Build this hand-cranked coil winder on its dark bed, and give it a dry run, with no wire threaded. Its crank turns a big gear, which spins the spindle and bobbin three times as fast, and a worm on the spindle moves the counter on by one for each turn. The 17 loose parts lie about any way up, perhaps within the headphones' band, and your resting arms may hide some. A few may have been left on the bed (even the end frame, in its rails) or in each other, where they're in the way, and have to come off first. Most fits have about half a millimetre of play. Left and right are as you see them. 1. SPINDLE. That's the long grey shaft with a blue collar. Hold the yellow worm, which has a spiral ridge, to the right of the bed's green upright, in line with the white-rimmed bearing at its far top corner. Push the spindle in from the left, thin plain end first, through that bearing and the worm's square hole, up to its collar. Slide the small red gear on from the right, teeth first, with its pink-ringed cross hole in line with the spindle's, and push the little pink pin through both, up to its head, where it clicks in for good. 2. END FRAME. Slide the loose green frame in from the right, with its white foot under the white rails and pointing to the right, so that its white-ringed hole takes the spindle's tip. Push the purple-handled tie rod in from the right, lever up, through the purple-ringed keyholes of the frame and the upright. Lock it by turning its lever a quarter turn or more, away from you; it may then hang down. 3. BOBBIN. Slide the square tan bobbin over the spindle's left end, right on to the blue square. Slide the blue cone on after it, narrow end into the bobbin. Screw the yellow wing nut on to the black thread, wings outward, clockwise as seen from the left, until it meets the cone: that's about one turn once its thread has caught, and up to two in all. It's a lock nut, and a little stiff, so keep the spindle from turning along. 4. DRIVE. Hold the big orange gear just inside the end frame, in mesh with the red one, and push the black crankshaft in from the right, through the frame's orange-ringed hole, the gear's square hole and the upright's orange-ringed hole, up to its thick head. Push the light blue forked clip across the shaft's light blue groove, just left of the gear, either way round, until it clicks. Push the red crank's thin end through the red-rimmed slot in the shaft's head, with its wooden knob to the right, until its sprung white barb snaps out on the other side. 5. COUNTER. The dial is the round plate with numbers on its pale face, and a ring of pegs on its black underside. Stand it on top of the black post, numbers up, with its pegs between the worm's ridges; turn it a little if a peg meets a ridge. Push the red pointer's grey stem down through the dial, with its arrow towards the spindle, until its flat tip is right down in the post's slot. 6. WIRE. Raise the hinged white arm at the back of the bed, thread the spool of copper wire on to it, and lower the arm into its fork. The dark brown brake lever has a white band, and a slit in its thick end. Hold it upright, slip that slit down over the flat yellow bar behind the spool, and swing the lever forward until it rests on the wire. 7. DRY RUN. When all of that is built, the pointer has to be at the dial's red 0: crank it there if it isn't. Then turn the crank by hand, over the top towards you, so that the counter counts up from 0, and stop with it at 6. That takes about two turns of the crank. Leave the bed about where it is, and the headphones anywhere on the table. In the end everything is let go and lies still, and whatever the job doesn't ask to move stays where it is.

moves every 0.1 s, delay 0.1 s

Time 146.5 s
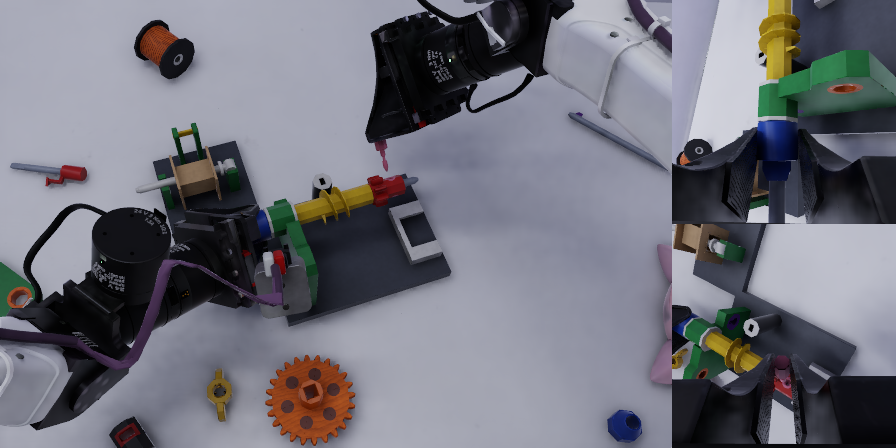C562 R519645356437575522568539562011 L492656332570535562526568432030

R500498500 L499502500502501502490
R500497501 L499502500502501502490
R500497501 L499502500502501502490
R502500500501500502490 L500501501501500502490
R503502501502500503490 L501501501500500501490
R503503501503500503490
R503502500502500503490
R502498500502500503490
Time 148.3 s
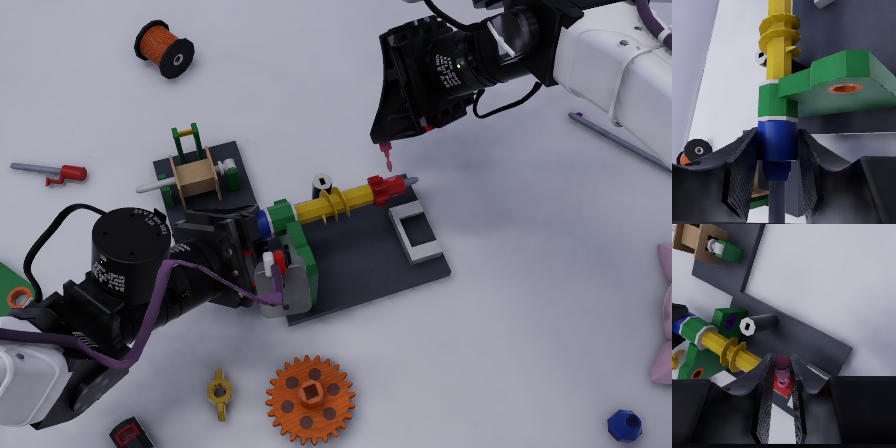C562 R520646356435572524567539563011 L492656332570535562526568432030

R500503499
R500503499
R500502500
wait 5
R500502501
R500503501
R499503501
R499502501
R500503501
R500503501
R499502501
R499502501
R500502501
R500502501
R500502501
R500502501
R499502501
hold
hold
hold
R500498501
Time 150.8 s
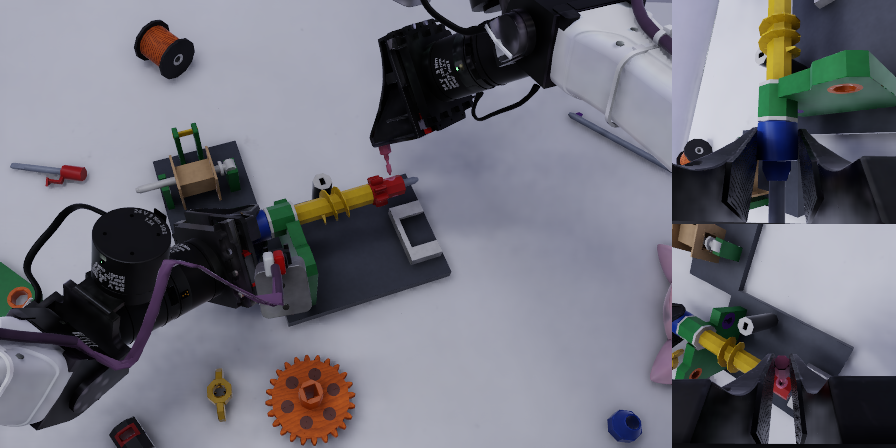C562 R520647356436573523567539563011 L492656332570535562526568432030

R500498501
R500498501
R500498501
R500498501
hold
hold
hold
hold
R500499500
hold
hold
hold
hold
R500498499
R500498499
R500498499
R501498499
R501498499
R501498499
R500498499
R501498499
R501498499
R501498499
R500498499
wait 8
R501499500
R501500501
hold
hold
hold
R500502501
R500503502
R500502502
R500502502
R500502501
R500502502
R500502502
R500502502
R500502501
R500503501
R500503501
R500503501
R500503501
R500503501
R500503501
R500503501
R500503501
R500503501
R500503501
R500502501
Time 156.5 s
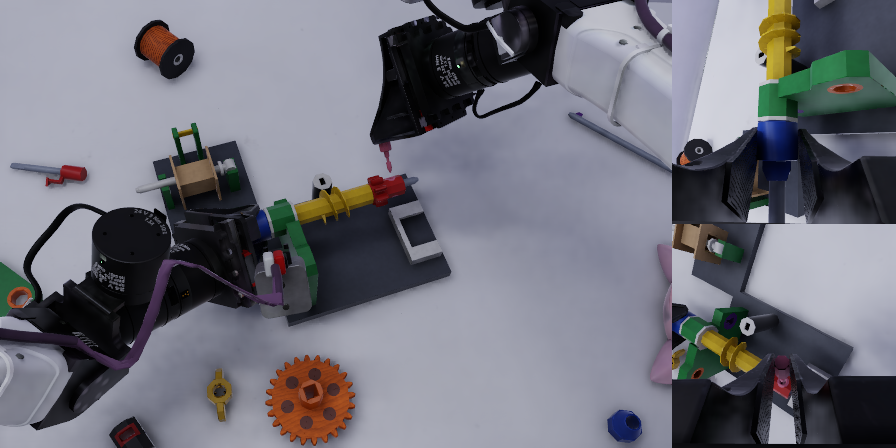C562 R520646356435573524567539563011 L492656332570535562526568432030

hold
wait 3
R500501499
R501502498
R501503497
R502505495
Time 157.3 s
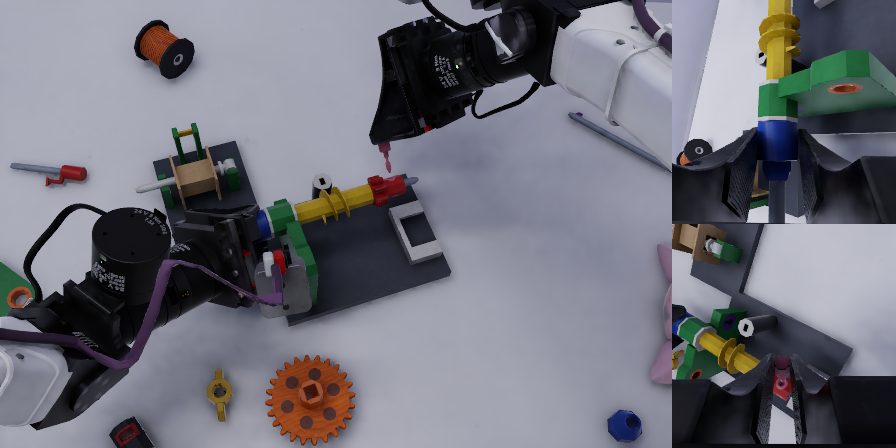C562 R520646356435573524567539563011 L492656332570535562526568432030

R503507492
R504509489
R504508488
R504505488
R504502487
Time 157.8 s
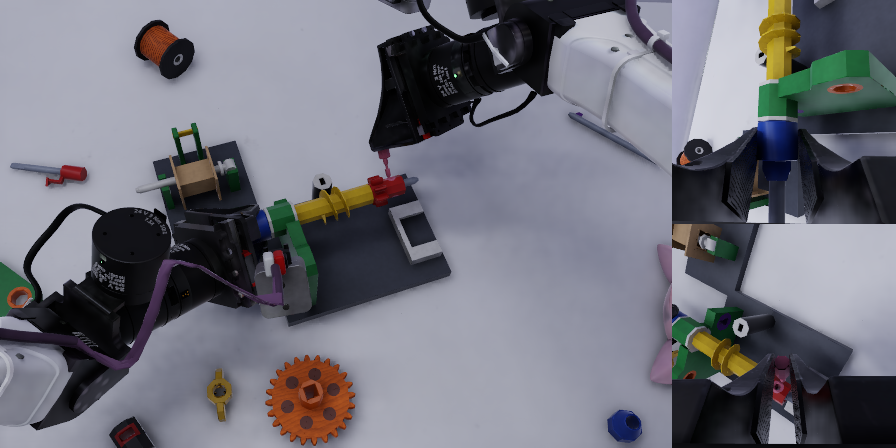C562 R520649356436573524567539563011 L492656332570535562526568432030

R505502486
R505500484
R505498485
R504496486
R504496486
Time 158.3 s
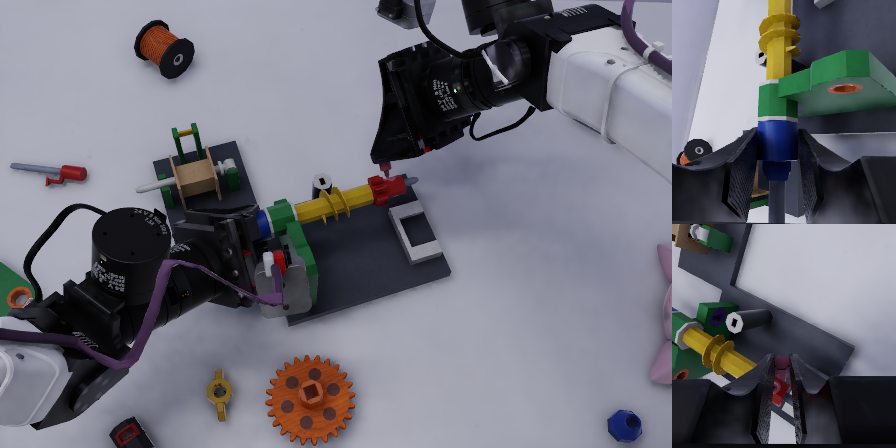C562 R521653354436573523567539563011 L492656332570535562526568432030

R505497485499500500490
R505498484498500499490
R505499483496500499490
R506500482496500498490
R506502480495500498490
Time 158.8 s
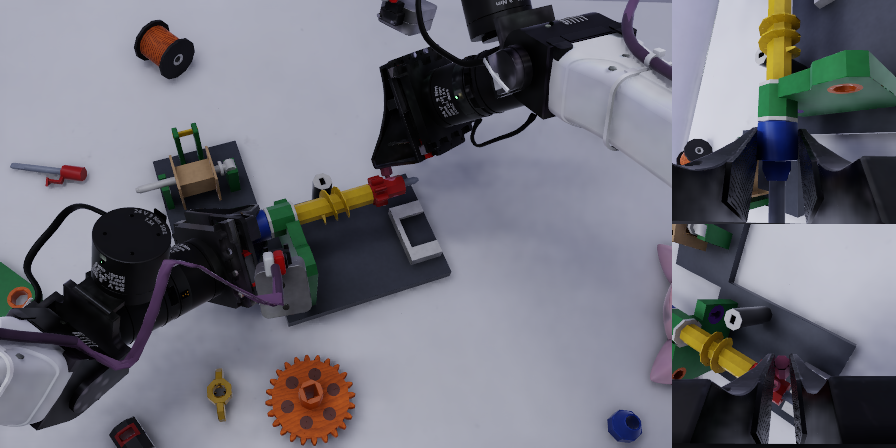C562 R521653353436573523567539563011 L492656332570535562526568432030

R507503478494500497490
R507504478493500497490
R507504477493500497490
R507504477493500497490
R507503477493500497490
R507503478493500497490
R507503477493500497490
R507503477493500497490
R507503477493500497490
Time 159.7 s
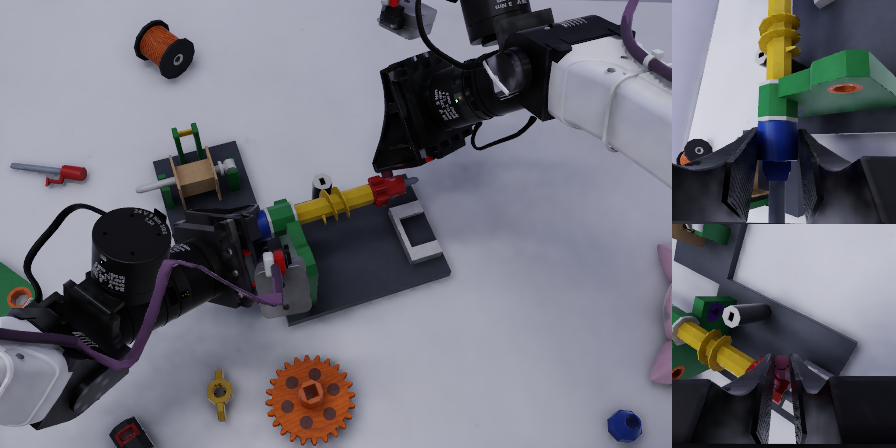C562 R522654352436574523567539563011 L492656332570535562526568432030

R507503479493500497490
R505504481493500498490
R505504481493500498490
R505504481493500498490
R504504482492500498490
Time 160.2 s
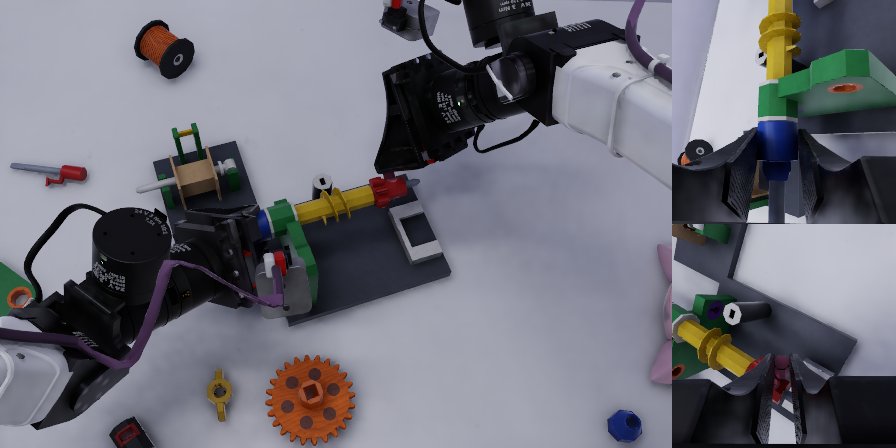C562 R522654352436573524568538563011 L492656332570535562525569432030

R504505483492500498490
R504505483492500498490
R504505483492500498490
R502501488493500498490
R501498492494501498490
R499494497496501499490
R499491502497501499490
R497487507498501499490
R494484511500501500490
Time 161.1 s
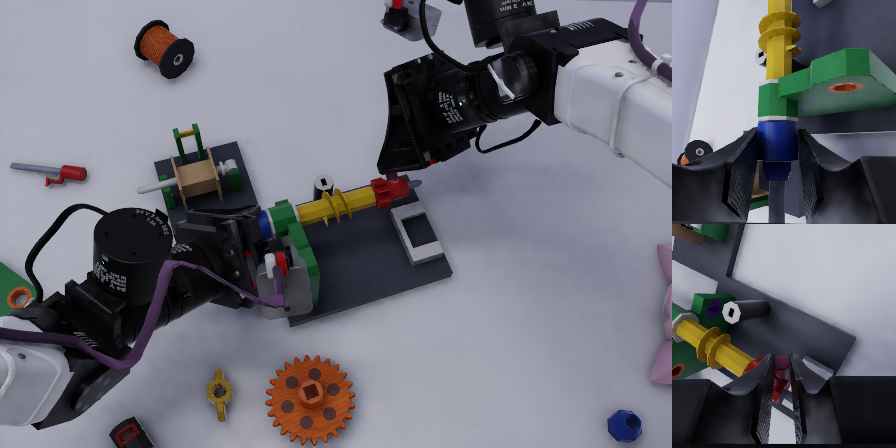C562 R523654351438575524569537562011 L493656332571535561525569432030

R491481515502501502490 L499500502
R490478517503501503490 L499500502
R490473517504501504490 L498500502
R489468517505500504490 L498500502
R489467515506500505490 L499500502
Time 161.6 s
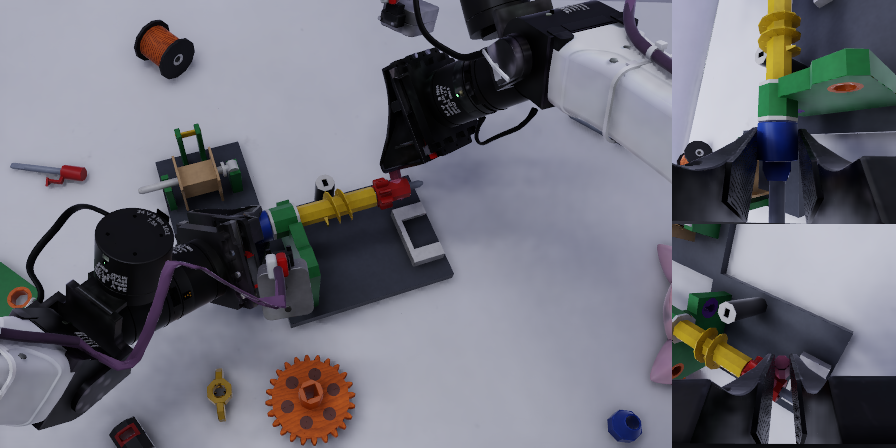C562 R524654352441578521571537560011 L493656332571535561525569432030

R489467514506500506490 L498500502
R489468512507500507490 L499500502
R489470511507500508490 L498500502
R489470511507500508490 L498500501
R489470511507500508490 L498500502
R489470511507500508490 L498500502
R489470511507500508490 L498500501
R489471511507500507490 L498500501
R489471510507500507490 L499500501
R490472510507500507490 L498500502
R490472510507499507490 L498500502
R490473510507499507490 L498500501
R490474510507499507490 L498500501
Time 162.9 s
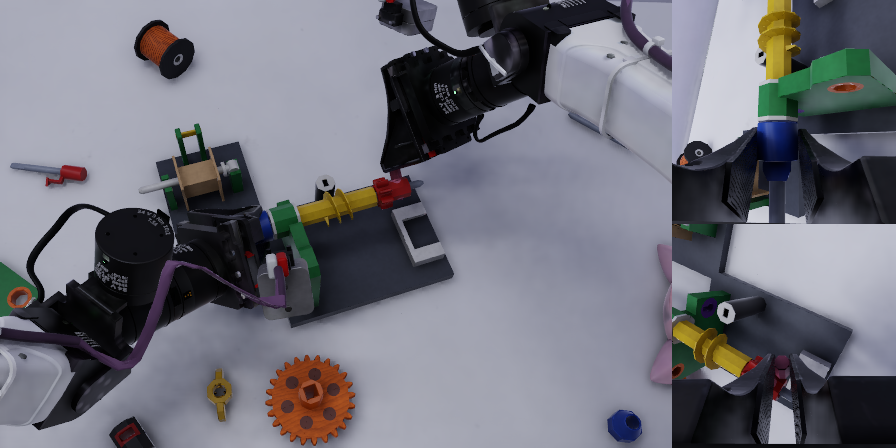C562 R524653352443579521572536559011 L493656332571535561525568432030

R490475509507499507490 L498500502
R489477509507499506490 L499500501
R496492501503498503490
R509542494492500492490 L498500501
R515585494482502485490 L498500501
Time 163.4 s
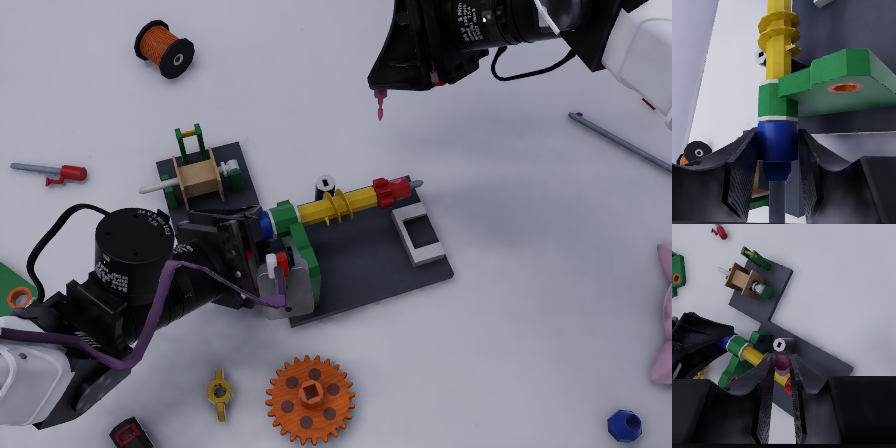C562 R517623357428559536563535569011 L493656332571535561525568432030

R515593494480503483490 L499500501
R516579494483503485490 L499500501
R514555497489503487490 L498500501
R511532501495502491490 L498500501
R506515503499502495490 L498500501
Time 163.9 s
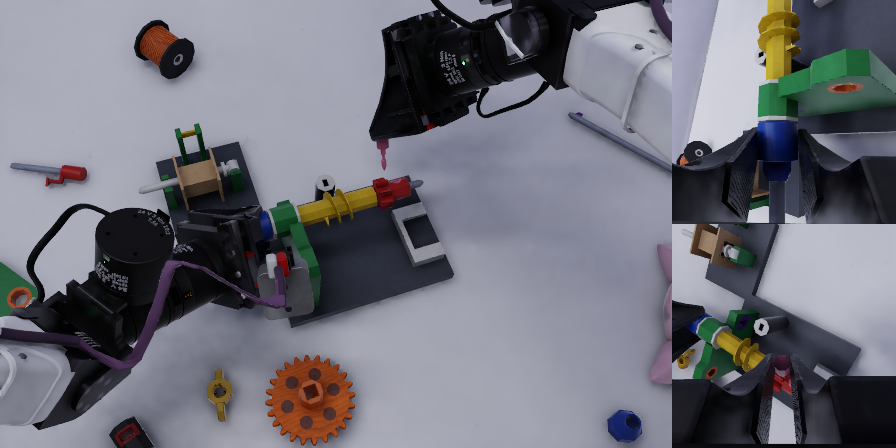C562 R520643354435572525567539562011 L493656332571535561525568432030

R504506503
R501502502 L499500501
hold
R498499501 L498500501
R498499501 L498500501
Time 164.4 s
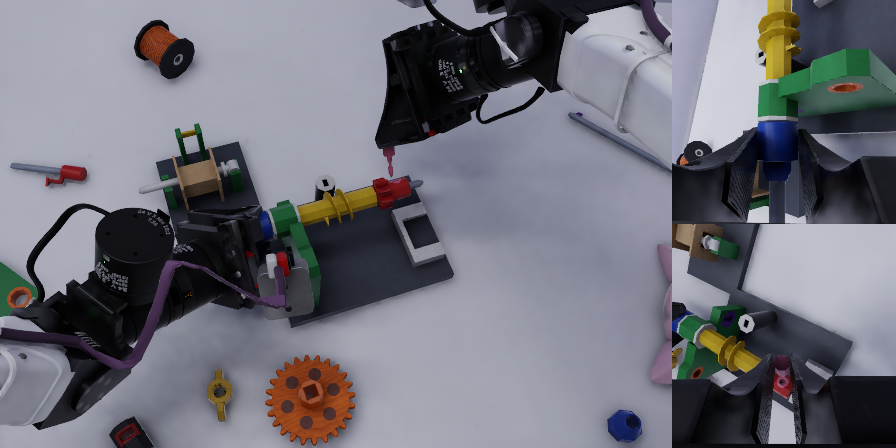C562 R522646355438574525570537561011 L493656332571535561525568432030

R498497501498498497490 L496497502501498500490
R499495502495496493490 L494494503502497500490
R499495501494496493490 L494494503502497500490
R500495498496496494490 L494494503502497500490
R500497490497497496490 L494494503502497500490
R499497490498498498490 L494494503502497500490
R497496495 L494494503502497500490
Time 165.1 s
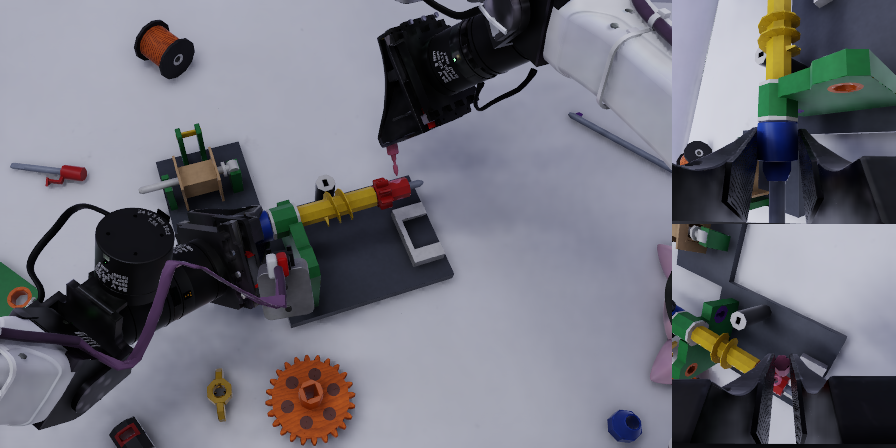C562 R523647356442579520571536561011 L493656332571535561525568432030

R497495496 L494494503502497500490
R498495496 L494494503502497500490
R498495496 L494494503502497500490
R498495496 L494494503502497500490
R497495496 L494494503502497500490
R498495496 L494494503502497500490
R498495497 L494494503502497500490
R499495499 L494494503502497500490
R500495499 L494494503502497500490
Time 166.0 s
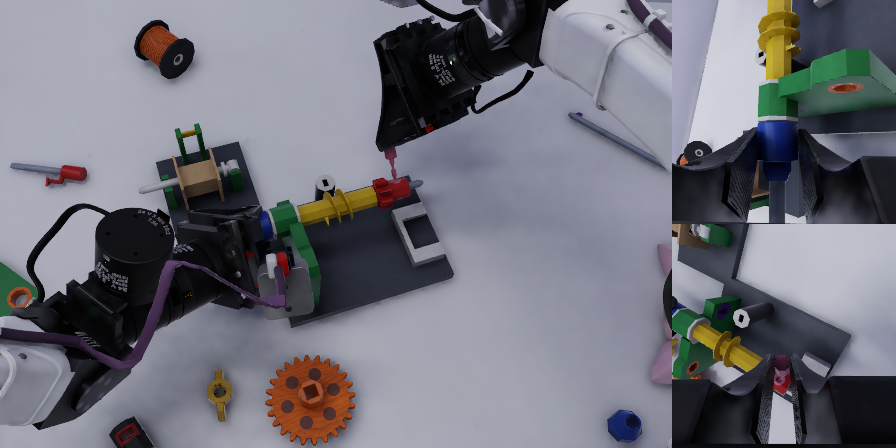C562 R522647355443580519570536562011 L493656332571535561525568432030

R500495500 L494494503502497500490
R500495500 L494494503502497500490
R500495500 L494494503502497500490
R500495500 L494494503502497500490
R500495500 L494494503502497500490
R500496500 L494494503502497500490
R500496500 L494494503502497500490
R499497501 L494495502502498500490
R499496503 L495495502
R498496504 L497495502
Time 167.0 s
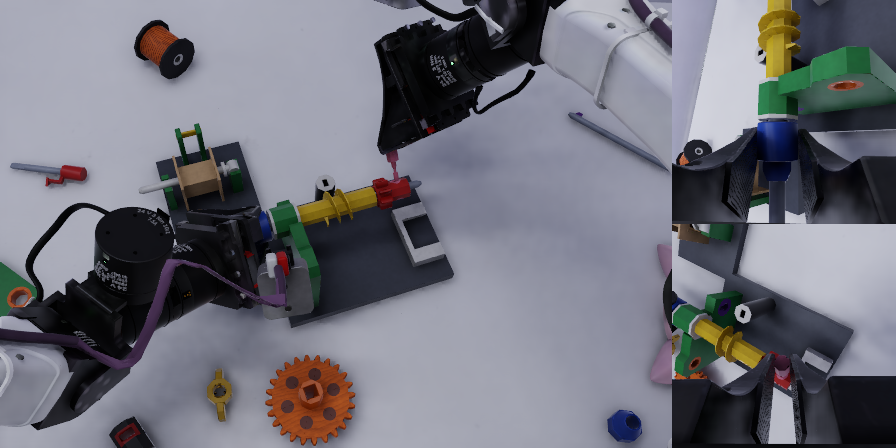C562 R522647353443581517570537561011 L492656332570536561525568431030

R498496504 L498495502
R498497503 L499495501
R498497503 L499495501
R498498503 L499496501
R499499503 L500496501
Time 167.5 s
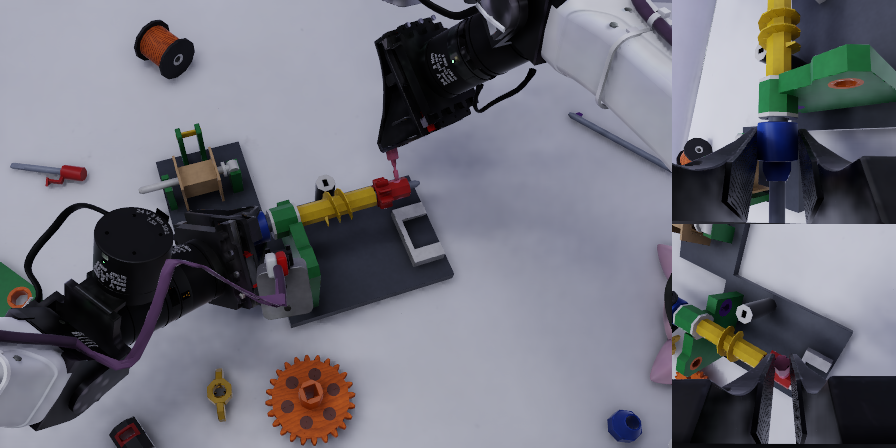C562 R522646354443580518570536561011 L492656332570537562525568431030

R499500502 L500496502
L501496502
L501496502
L501496502
L501496502
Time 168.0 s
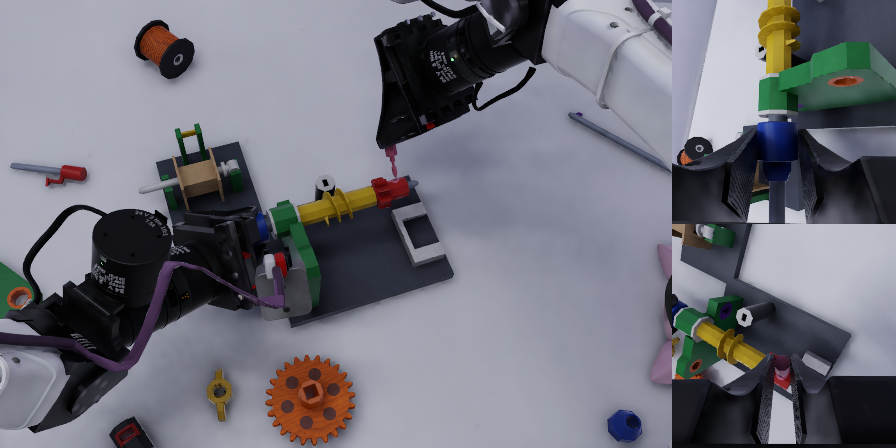C562 R522646354443580519570536562011 L492656332569536562525568432030

L501496502
R499503498498499500490 L501496502
R498506498496497500490 L501496502
R499505498496498500490 L501496502
R499507497496498499490 L501496502
R500514494494498499490 L501496502
R500516492493498499490 L501496502
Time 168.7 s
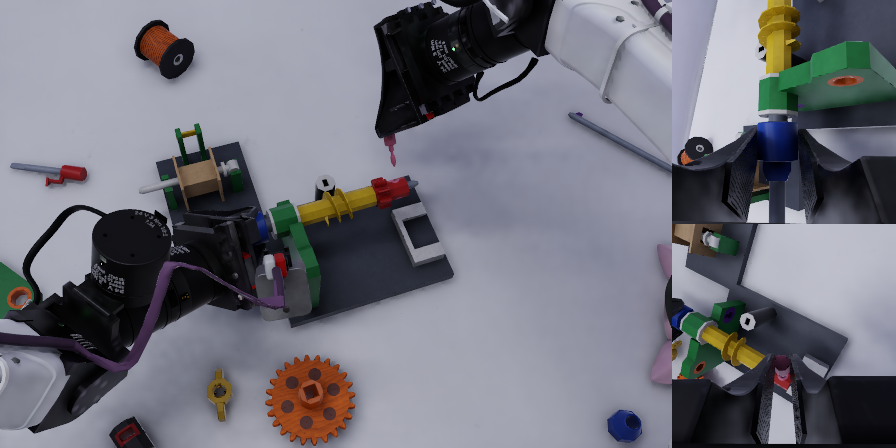C562 R521643356442579521570535563011 L492656332569536562525568432030

R500516493494498499490 L501496502
R500515494494498499490 L501496502
R500515494494498499490 L501496502
R500513495495498499490 L501496502
R499508497497499500490 L501497502
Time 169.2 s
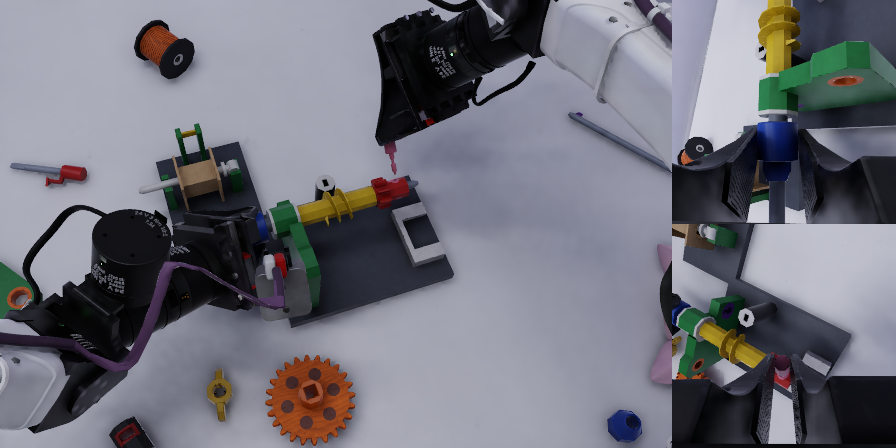C562 R522646354443580517569537562011 L492656332569536562525568432030

L501497502
R499497501 L501497502
R500497501 L501497502
R500497501 L501497502
R500497501 L500497502
R500497501 L501497502
R500497501 L501497502
R500497501 L500497502
R500497501 L501497502
R500498501 L501497501
R500498501 L501497501
R500498501 L500497502
R500498501 L501497501
R500498501 L501497501
R500498501 L501497501
R500498500 L501497501
L501497501
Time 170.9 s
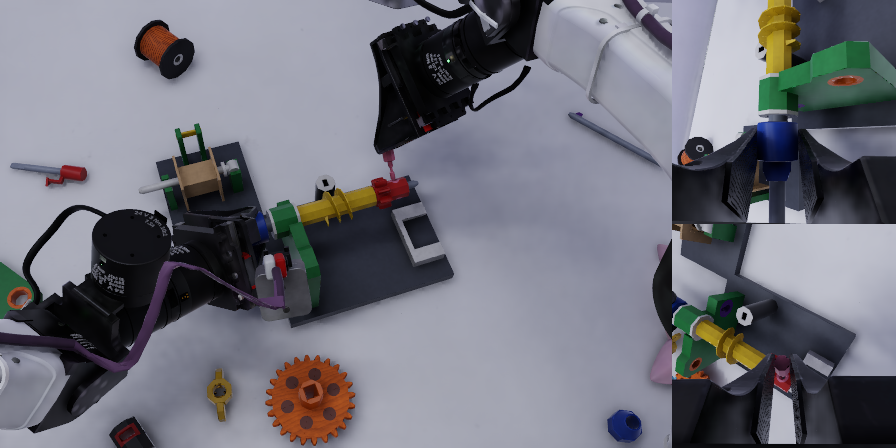C562 R521648354442580515569538562011 L492656332570536562525568432030

R502499498 L501497501
R504499496 L501497501
R504500496 L501497501
R504501496 L501497501
R503503496 L501497501
R504505497 L501497501
R504505496 L501497501
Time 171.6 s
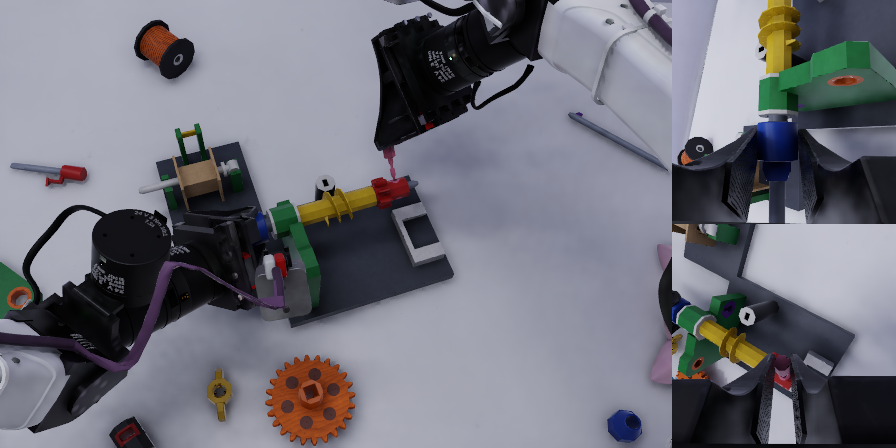C562 R521646354442580516569537563011 L492656332570536562525568432030

R504505496 L501497501
R503505496 L501497501
R502502498 L501497501
L501497501
L501497501
L501497501
L502498501
L503498502
L504499502
L505499502
L505499502
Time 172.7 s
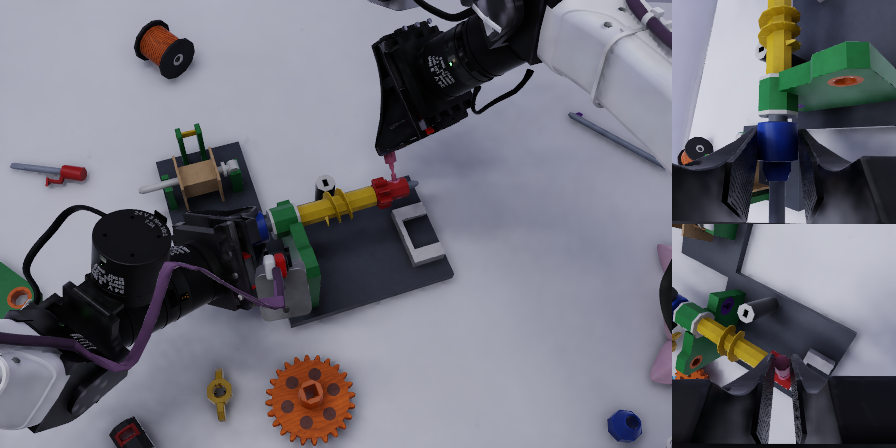C562 R522647353442580515568538562011 L492656332570536562525569432030

L504499502
L504499502
L504499502
L503499502
L502499502
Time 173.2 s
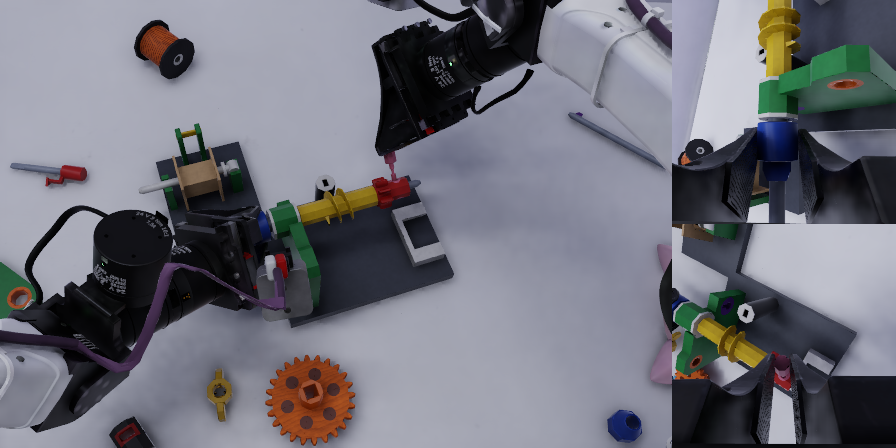C562 R522647353442580515568538562011 L492656332570535562525569432030

L501499502
L501499502
L500499502
L500499502
L500499502
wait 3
R500501498
R501503497501500500490
R502504495502500500490
R502505495503500500490
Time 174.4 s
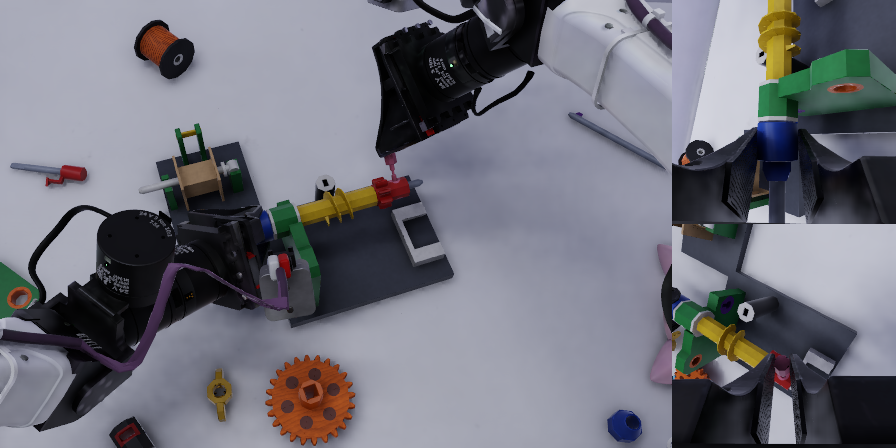C562 R522648353442580516568537563011 L493656332570535562525569432030

R502505495
R503504495502501500490
R504506494502502500490
R504507493
R504508493
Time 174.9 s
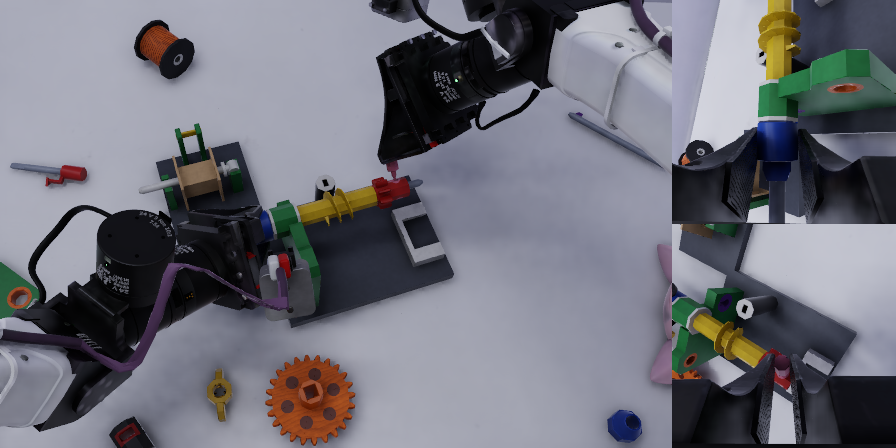C562 R522649351441578519567535565011 L493656332570535562525569432030

R504508493498502498490
R505509492496502497490
R505510491495502497490
R506510490494502496490
R507512488493502496490
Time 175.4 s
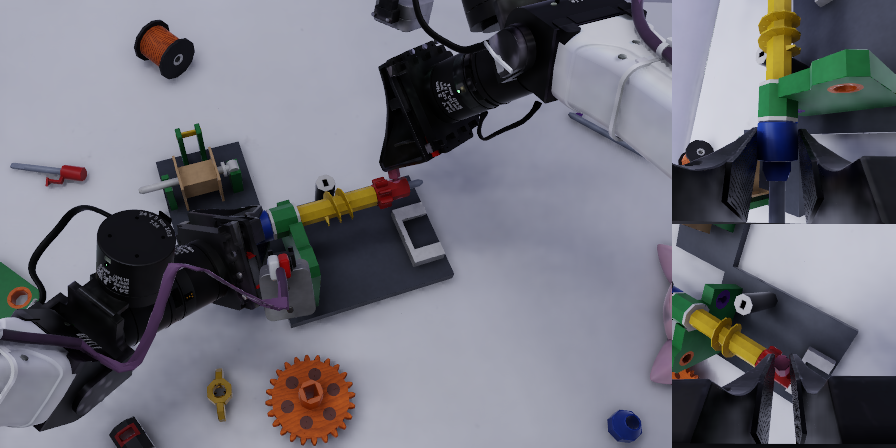C562 R523650350441578520567535565011 L493656332570535562525569432030

R507513487492502496490
R508514485491502495490
R508514486492502495490
R508513486492502495490
R507513487492502495490
R507513487492502495490
R507513487492502495490
R507513487492502495490
R507512487493502496490
R507512488493502496490
R507511489493501496490
R506510489494501496490
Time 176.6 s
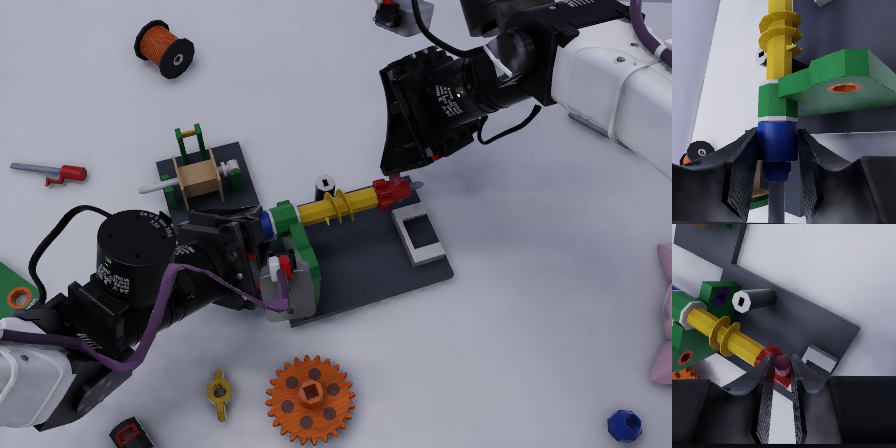C562 R523651349441578519568535564011 L493656332570535562525570433030

R506510489494501496490
R504506493496500498490 L498505498497499501490
R502502496498500499490 L497510495496499502490
R500500498500500500490 L496514493494500503490
R500499499 L495515493494499503490
R500499499500500500514 L494517492493499504490
R500499499500500500514 L494520490492500504490
R500499498500500500513 L492523490492500505490
R498496506503499501500 L491525488491500506490
R497495507504499501500 L492528486490500506490
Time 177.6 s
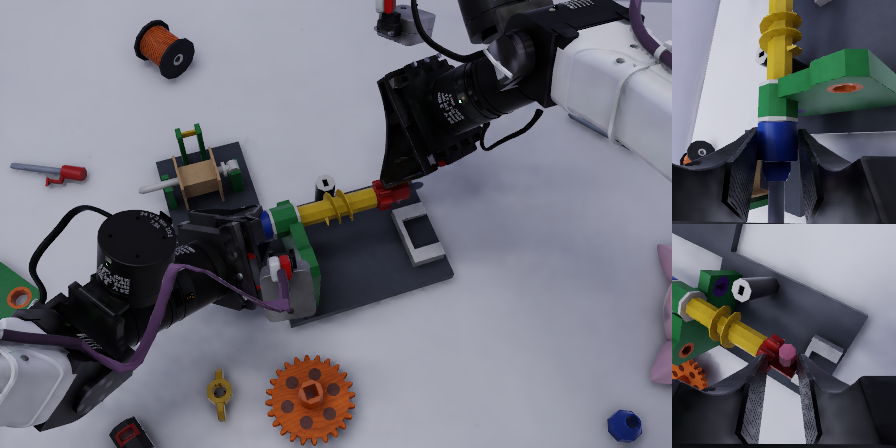C562 R524652347443580516569537562023 L493656332570535562525570433030

R497495507504499501500 L492529485489501506490
R497495508504500502500 L491529486489500506514
R497496507504500501500 L491529486489500506513
R497496507504500501500 L492528485490501506512
R497495508504500502500 L491533482488502507500
R497495508504500502500 L491534481488502507500
R497495508504500502500 L492533481488502507500
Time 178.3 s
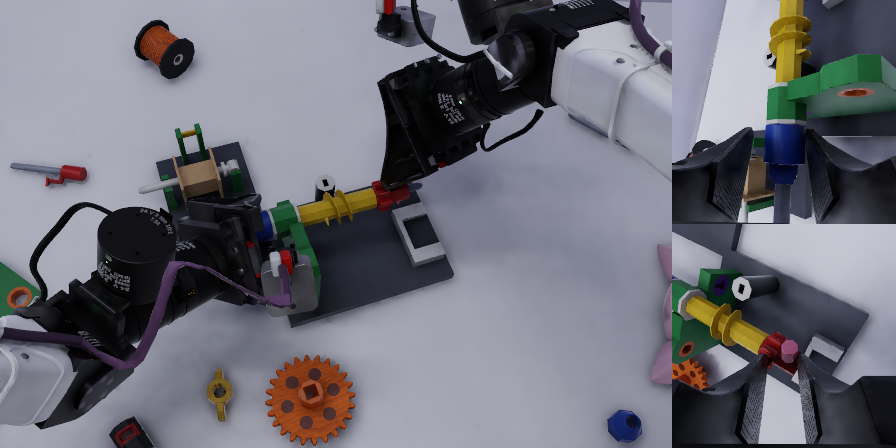C562 R524652346443580516569537562023 L493655333569534563526570434042

R497496507504500501500 L492533482488502507500
R497496507504500501500 L491533482488501507500
R498496505 L491532483489501507500
R499497503 L492530484489501507500
R499498502 L494524487491501505500
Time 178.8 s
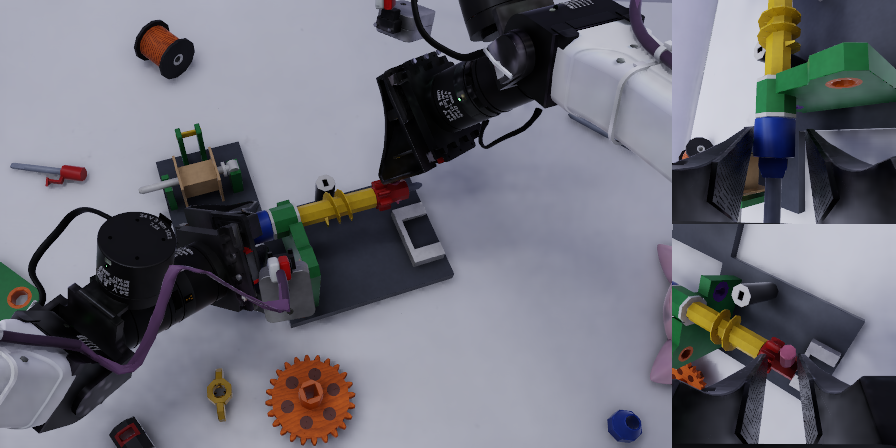C562 R524651348442579518569536563023 L492657332569537562525569432042

R500498501 L496518491493501504500
L496518491493501504500
L496517491493501504500
L496517491493501504500
L496517491493501504500
L497516492494501504500
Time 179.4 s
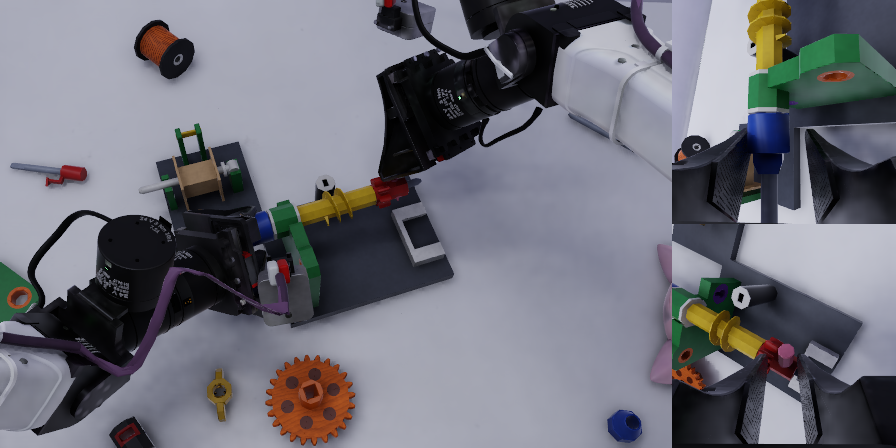C562 R524651348442579519569536563023 L492658331569538562524569432042

L497515492494501503500
L497515492494501503500
R505493498 L487506485495501503500
R511486496499499500500 L479496478496501502500
R511486496 L480496477496501502500
R513483495 L477491476497501502500
R515483496 L476484480500501503500
R516487496 L479482484
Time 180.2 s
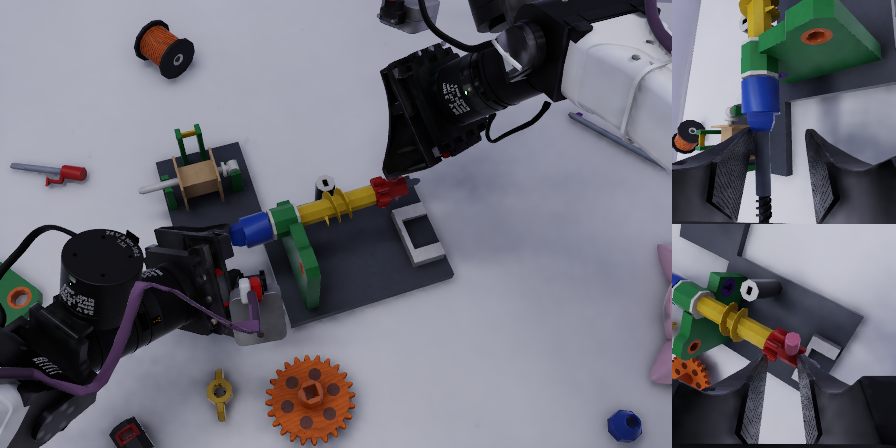C562 R525647347442579518568535564023 L485657325567542561522566429043

R513491498 L474485487501500509500
R509495498 L471492493499499516500
R505498499 L464494494499498523508
R504498499 L461487497501498525508
R504498500 L460479499503499526506
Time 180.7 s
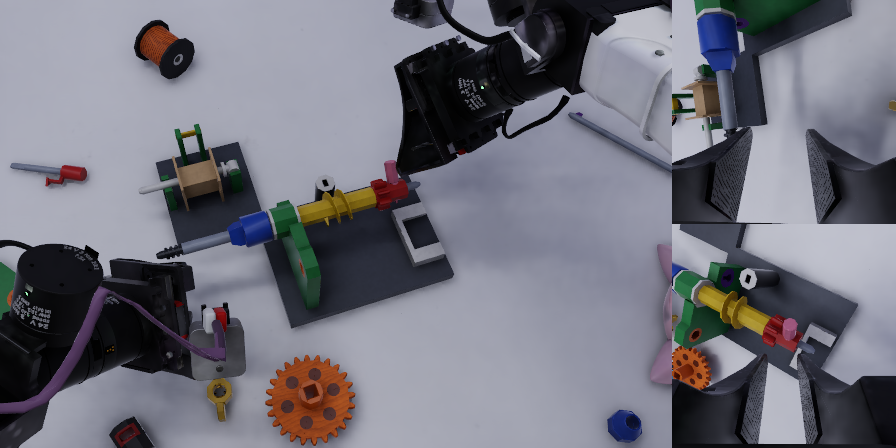C562 R527645346443580518569535564023 L473660314560560554512560421047

R504498500 L458478497503500527500
R503498501 L457481495502501528500
R501498500 L456483494501503529500
L458485495500504528500
R499501499 L459485497500505528500
